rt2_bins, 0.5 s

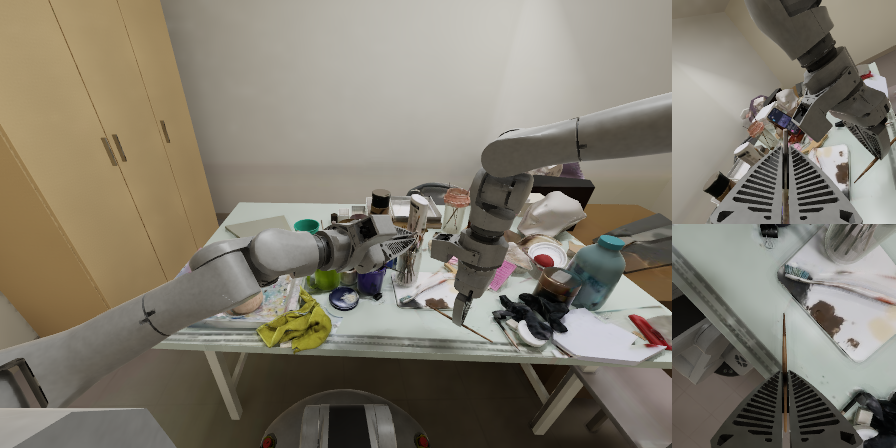R 206 -267 68, -1 -1 -100, 71 -70 0, 5. L 271 -137 258, 56 -78 -27, -73 -31 -61, 4. Base. Camera -237 25 593, 86 0 -50, 0 -100 -1

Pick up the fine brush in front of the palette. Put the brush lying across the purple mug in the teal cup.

0 133 130 137 128 125 129 255 124 126 136 128 128 127 255 128 128 128
